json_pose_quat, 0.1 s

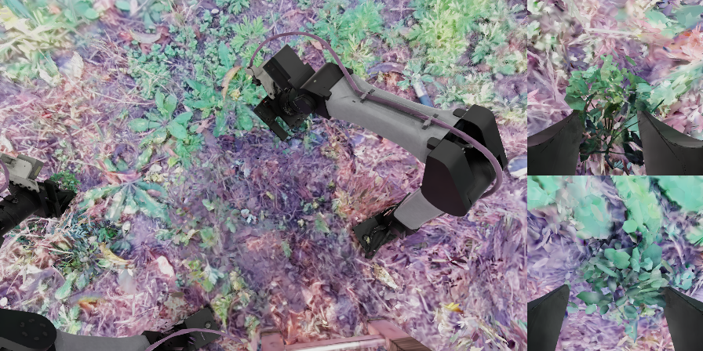R 358 -182 237, 33 16 -93, 36 -93 -3, 87. L 461 405 231, 50 -50 -71, -71 -71 0, 50. Camera 145 -12 940, 16 -7 -99, -46 -89 -1
{"right": {"position": [0.358, -0.182, 0.237], "rotation": [0.048, -0.967, -0.177, -0.179], "gripper": 0.087}, "left": {"position": [0.461, 0.405, 0.231], "rotation": [0.144, 0.854, -0.355, 0.353], "gripper": 0.050}}

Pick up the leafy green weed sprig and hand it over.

{"right": {"position": [0.351, -0.193, 0.215], "rotation": [0.033, -0.972, -0.170, -0.159]}, "left": {"position": [0.449, 0.409, 0.208], "rotation": [0.150, 0.860, -0.352, 0.338], "gripper": 0.010}}
